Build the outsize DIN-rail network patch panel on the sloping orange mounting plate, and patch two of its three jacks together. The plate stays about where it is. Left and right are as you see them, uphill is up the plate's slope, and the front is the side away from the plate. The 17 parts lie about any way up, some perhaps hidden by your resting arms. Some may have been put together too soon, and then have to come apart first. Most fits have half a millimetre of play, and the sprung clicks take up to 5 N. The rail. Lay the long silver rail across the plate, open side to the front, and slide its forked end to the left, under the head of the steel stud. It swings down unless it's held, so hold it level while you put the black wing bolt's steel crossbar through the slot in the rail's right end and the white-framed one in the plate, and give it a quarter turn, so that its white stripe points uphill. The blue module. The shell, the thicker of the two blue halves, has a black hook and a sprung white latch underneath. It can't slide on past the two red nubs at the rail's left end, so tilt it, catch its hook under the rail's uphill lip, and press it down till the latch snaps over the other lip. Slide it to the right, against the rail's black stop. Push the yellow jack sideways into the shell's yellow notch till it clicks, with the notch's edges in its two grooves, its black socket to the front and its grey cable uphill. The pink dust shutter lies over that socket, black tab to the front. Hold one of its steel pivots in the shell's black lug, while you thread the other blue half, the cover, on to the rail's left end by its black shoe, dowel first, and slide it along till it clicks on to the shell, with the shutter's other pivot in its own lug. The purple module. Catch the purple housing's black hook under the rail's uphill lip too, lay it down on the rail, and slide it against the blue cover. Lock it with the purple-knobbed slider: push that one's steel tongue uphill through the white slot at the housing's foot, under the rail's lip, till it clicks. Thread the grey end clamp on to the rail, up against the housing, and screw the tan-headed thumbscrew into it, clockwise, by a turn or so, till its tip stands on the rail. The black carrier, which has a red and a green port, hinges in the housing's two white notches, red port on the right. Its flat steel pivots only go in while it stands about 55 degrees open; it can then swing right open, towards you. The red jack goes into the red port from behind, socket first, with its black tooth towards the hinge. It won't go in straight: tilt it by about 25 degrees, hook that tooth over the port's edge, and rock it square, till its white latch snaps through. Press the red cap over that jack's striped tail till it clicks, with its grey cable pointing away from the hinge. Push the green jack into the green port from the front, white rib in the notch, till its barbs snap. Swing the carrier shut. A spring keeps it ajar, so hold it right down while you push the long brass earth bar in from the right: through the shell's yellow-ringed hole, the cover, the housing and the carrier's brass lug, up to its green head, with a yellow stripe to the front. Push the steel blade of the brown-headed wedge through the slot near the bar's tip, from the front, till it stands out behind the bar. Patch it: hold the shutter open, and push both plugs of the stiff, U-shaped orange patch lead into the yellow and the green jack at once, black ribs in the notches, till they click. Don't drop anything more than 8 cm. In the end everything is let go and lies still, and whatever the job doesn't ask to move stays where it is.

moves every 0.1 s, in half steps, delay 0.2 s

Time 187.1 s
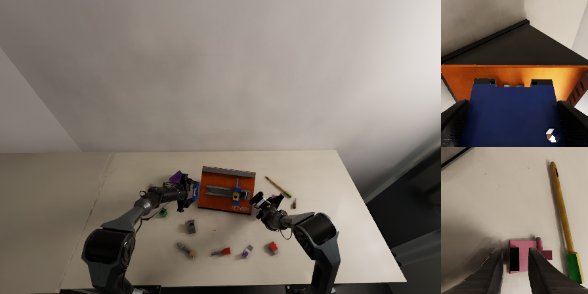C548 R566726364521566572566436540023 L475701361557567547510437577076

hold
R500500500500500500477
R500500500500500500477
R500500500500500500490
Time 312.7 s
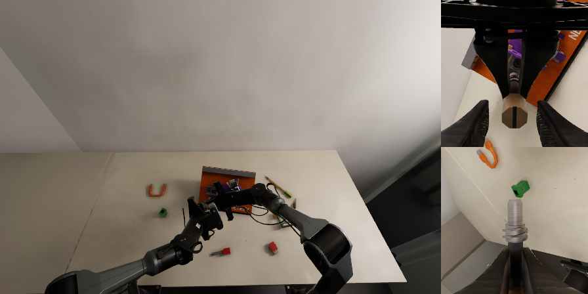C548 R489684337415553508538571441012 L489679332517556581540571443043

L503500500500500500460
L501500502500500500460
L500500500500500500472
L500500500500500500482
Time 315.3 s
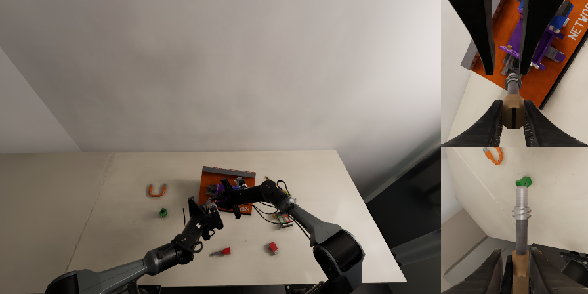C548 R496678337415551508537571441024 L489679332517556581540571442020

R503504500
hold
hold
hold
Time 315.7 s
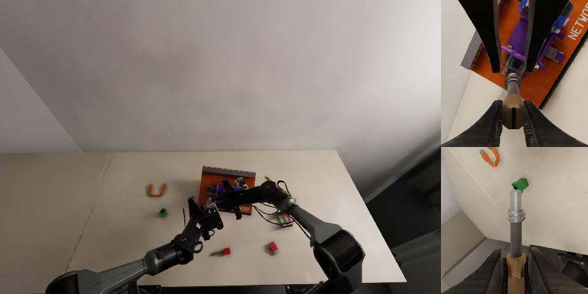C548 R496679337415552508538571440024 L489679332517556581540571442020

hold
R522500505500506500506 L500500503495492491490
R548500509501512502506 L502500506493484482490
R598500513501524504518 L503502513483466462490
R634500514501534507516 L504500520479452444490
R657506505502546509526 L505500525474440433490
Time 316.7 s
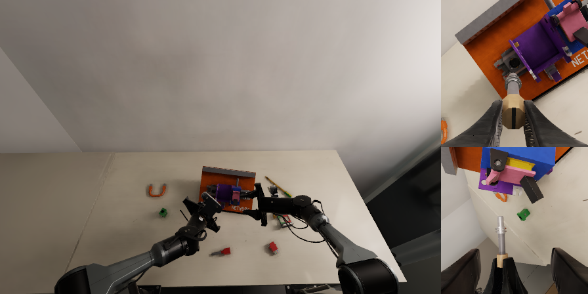C548 R525681337419551529520571432062 L489681336513562577577543453020

R582520469509538508500 L505504525474426430490
R542508485507522505500 L502504524475426431490
R517500496504510505500 L502504524475426431490
R503494503 L504506526477428436490
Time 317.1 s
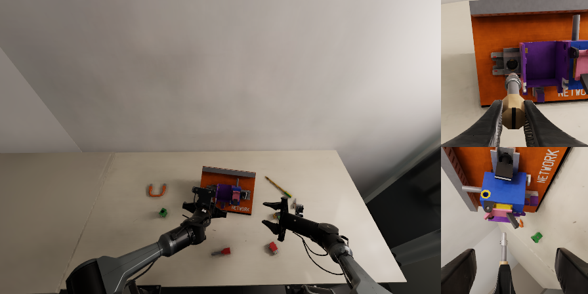C548 R546685331429546553497573432070 L491682339510569572599503484020

R500494503 L507508526478430437490
R500496503 L509518529484446453490
R500496503 L510526533487460466490
R500496503 L509526529493478482490
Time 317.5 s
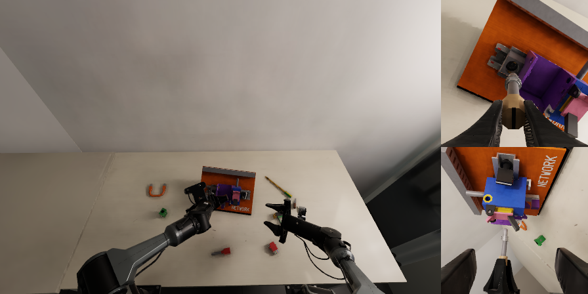C548 R549686330430545556493574433070 L492684343508574566591468525020

R498498501 L510520523498490491490
L510506515
L509496511
L507490508
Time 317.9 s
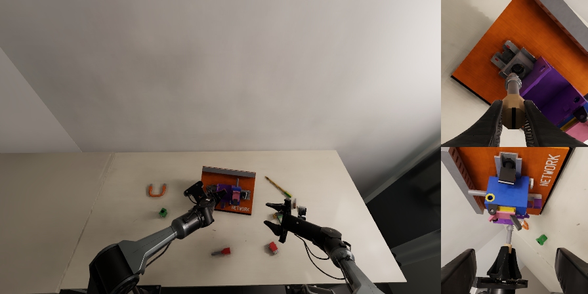C548 R549685330430544557493574434070 L493690347506578563580459543020

L507490508
L505490506
L505490506
L504492505
L503494503
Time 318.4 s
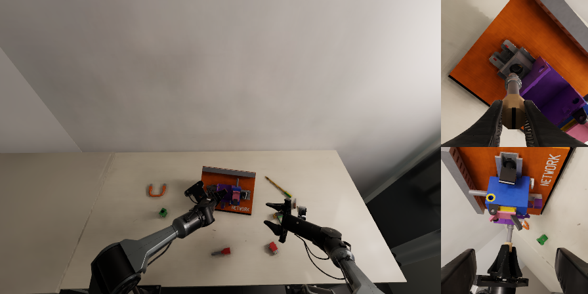C548 R549685330430543557492574434070 L493690348506577563580458544020

hold
hold
hold
hold
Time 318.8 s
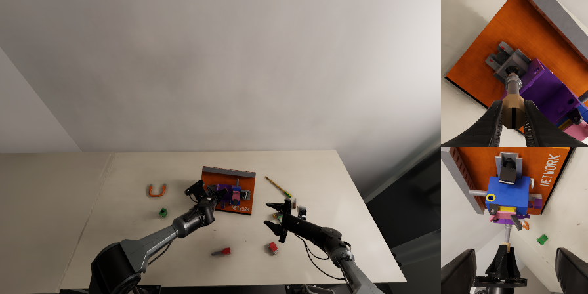C548 R549685330430543557492574434070 L494689349507577564580457543020

L500508506
L499512511
L500518516
L502520517
L503518516
L502516514
L502510511
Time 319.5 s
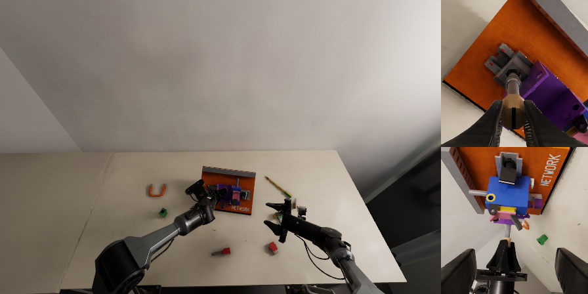C548 R549685330430543557492574434070 L494692351507577564580458543020

L502508509
L502508506
L502508506
L501508507
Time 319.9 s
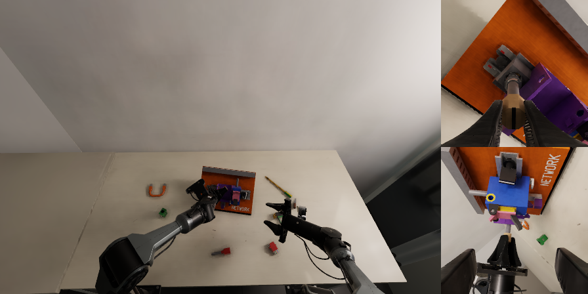C548 R549685330430543557492574434070 L494694353507577564580458543020

L501508507
L501508507
L501506504
hold
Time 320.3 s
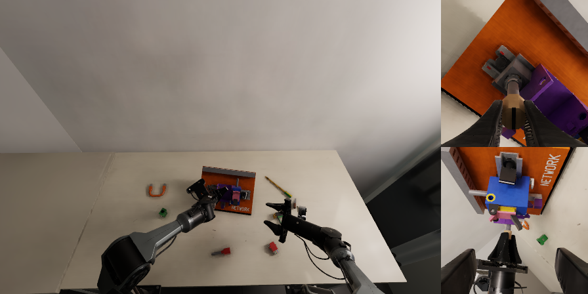C548 R549685330430543557492574434070 L494695354507577564580458543020

hold
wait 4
L501502502505532530490
L501500502508566559490
L501500502512594585490
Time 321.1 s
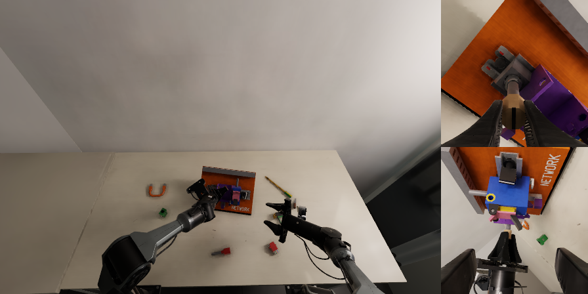C548 R549685330430543557492574434070 L494695354507577564580458542020

L501502502513606595490
L501502502513606595490
L501502502514606593490
L501504502513604592490
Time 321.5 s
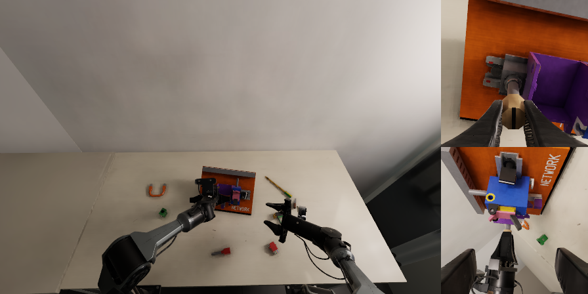C548 R549685330430543557492574434070 L494695354506576565599490503020

L503502500513604592490
L501502502513606592490
L501502502513606592490
L503504503513606592490
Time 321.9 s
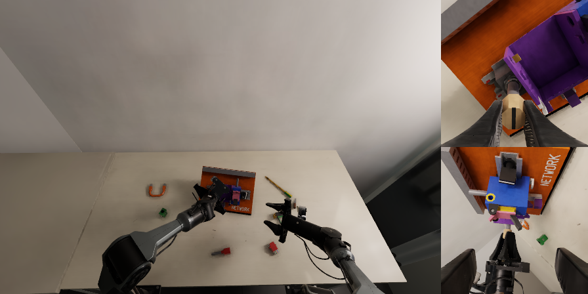C548 R549685330430543557492574434070 L494695355505575566577539449020

L504504502512604590490
L504502502512604590490
L504502502512604590490
L503504500513604592490
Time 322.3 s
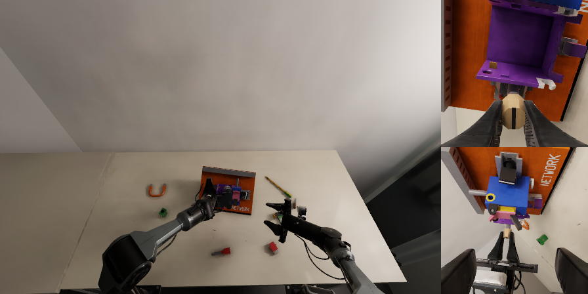C548 R549685330430543557492574434070 L495695355508574567498567426020

L503504500513604592490
L503504500513606592490
L503504500511606593490
L503504500511606593490
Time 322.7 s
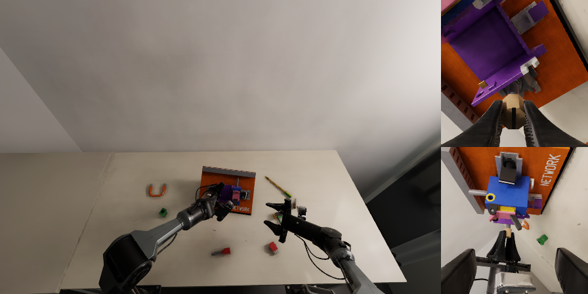C548 R549685330430543557492574434070 L495695356510574567429552452020

L503504500513606592490
L503504500508572562490
L503504500505538533490
L503502500501512510490
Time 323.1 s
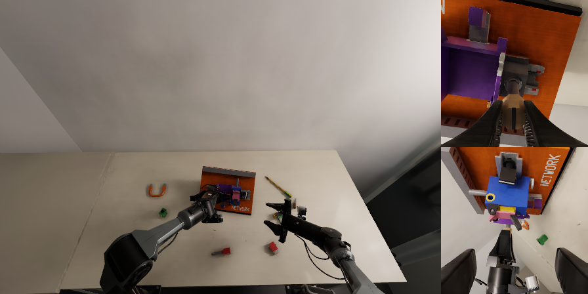C548 R549685330430543557492574434070 L496696355511575565401509507020

L503502500
L503504500
L503502500
hold
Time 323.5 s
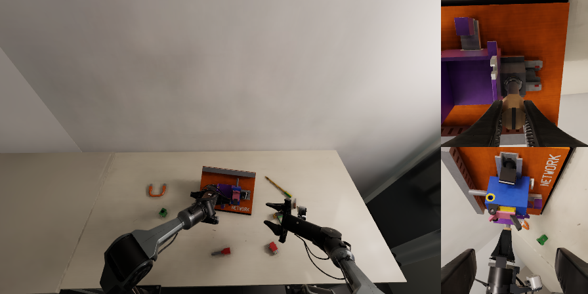C548 R549685330430543557492574434070 L496696355511575565401500517020

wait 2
L502502499
L502502499
L503502500
L502502499
L502502499500500500514
L502502499500500500513
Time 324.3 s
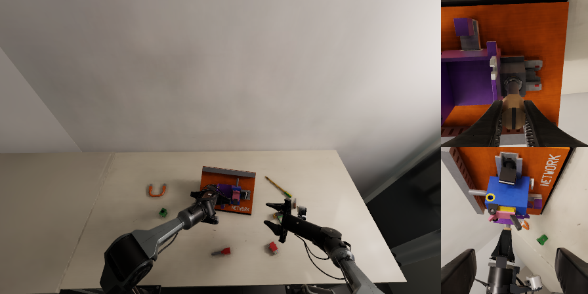C548 R549685330430543557492574434070 L496696355511575565402500517020

L502502499495466470511
L499498498490432440500
L497494497486406417500
L497494497486396410500
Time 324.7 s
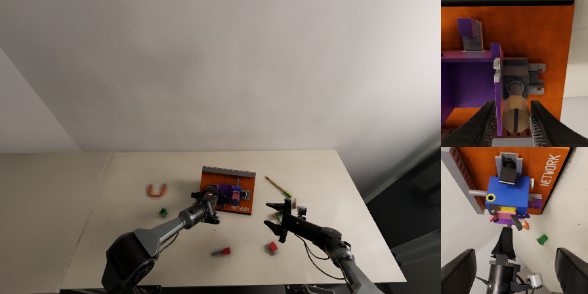C548 R549685330430543557492574434070 L496697356511576565401507510031

L499494496486392407500
L498494494485390405500
L498494494485392405500
L498496494485392405500
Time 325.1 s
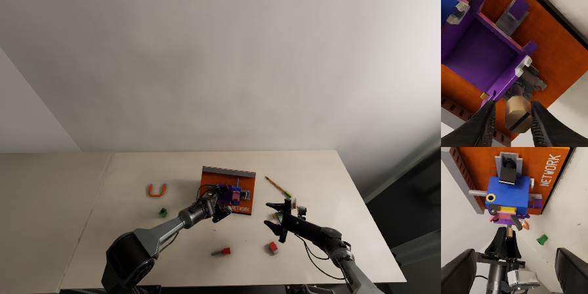C548 R549685330430543557492574434070 L496696357510574566424549457032

L496496493485392405500
L495496494485390405500
L496496493485392405500
L496496493485392405500
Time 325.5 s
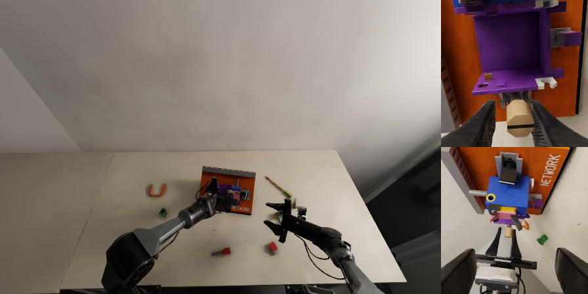C548 R549685330430543557492574434070 L496696357508574566492567426032

L496498493485392405500
L495498491486392407500
L495498491486392407500
L495498491484394408500
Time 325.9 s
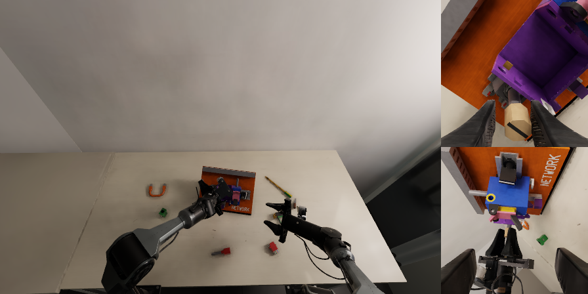C548 R549685330430543557492574434070 L495696357507575566565546440032

L495498491484394408500
L495500491484394408500
L497500490486394407495
L497500490485392405495
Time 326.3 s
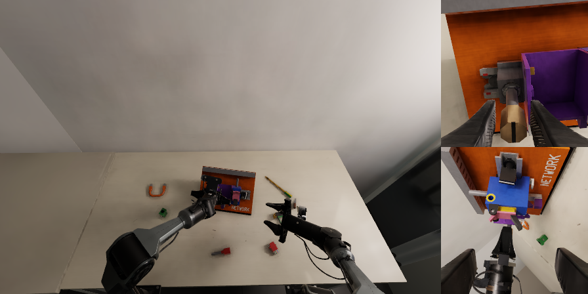C548 R549685330430543557492574434070 L495696357506576564599500490032

L497500490489426435500
L497500490494462468500
L497500490498488491500
L497500490
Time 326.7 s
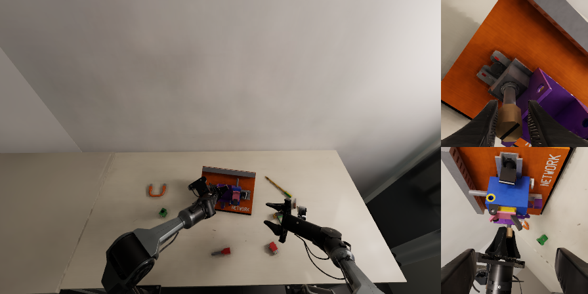C548 R549685330430543557492574434070 L495697357507577563582459541027

L497500490
L497500490
L498498491
L498496494
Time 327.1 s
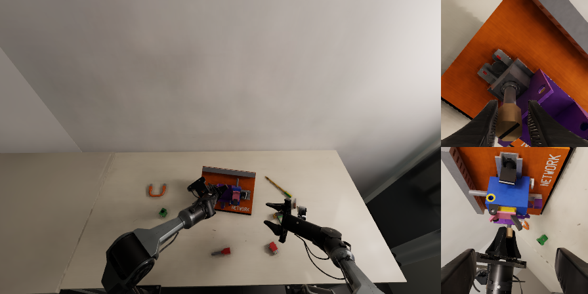C548 R549685330430543557492574434070 L494697356507577563580458543027

L497494497
L496494498
L496494498
hold
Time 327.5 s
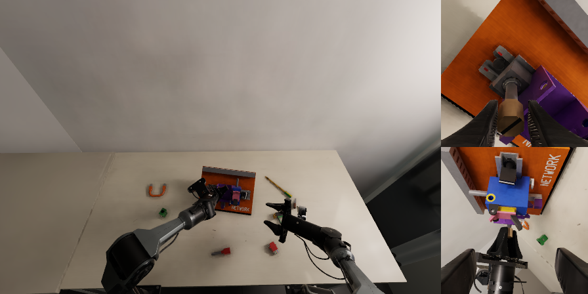C548 R549685330430543557492574434070 L495697356507578563580458543027

hold
hold
hold
L500502500500500500495
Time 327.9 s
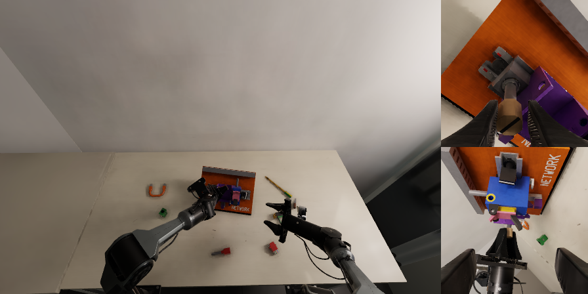C548 R549685330430543557492574434070 L495696356507577563580457543027

L500502500500500500495
L500500500500500500494
L500500500500500500494
L501500502500500500494
L500500500500500500494
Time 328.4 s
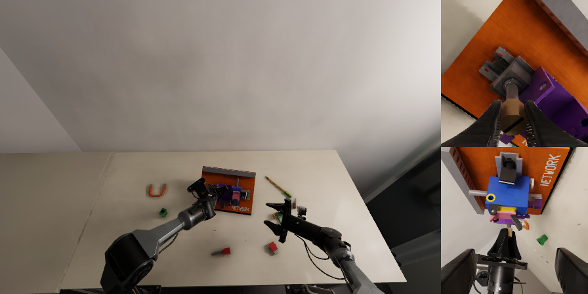C548 R549685330430543557492574434070 L494697356507577563580458543021

L500500500500500500495
L501500502500500500495
L500500500500500500507
hold
